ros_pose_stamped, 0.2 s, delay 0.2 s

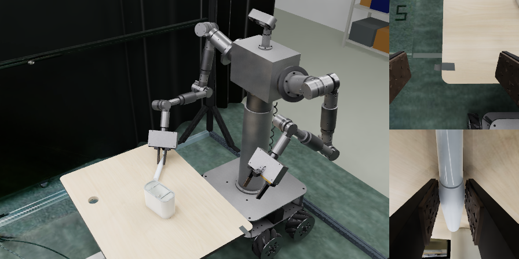R 499 -113 25, 39 42 -82, -72 69 1, 23. L 380 441 196, 60 0 -80, -1 -100 0, 78. Camera 1247 1298 1316, -46 -68 -56, -83 56 0
right_pose: {position: {x: 0.4990, y: -0.1128, z: 0.0254}, orientation: {x: -0.375, y: 0.877, z: 0.122, w: 0.275}}
right_gripper: {position: 0.0225}
left_pose: {position: {x: 0.3799, y: 0.4415, z: 0.1964}, orientation: {x: 0.949, y: -0.004, z: 0.314, w: 0.001}}
left_gripper: {position: 0.0778}

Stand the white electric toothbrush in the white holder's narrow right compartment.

right_pose: {position: {x: 0.5003, y: -0.1119, z: 0.0423}, orientation: {x: -0.375, y: 0.875, z: 0.123, w: 0.279}}
right_gripper: {position: 0.0000}
left_pose: {position: {x: 0.3798, y: 0.4417, z: 0.1963}, orientation: {x: 0.949, y: -0.004, z: 0.314, w: 0.000}}
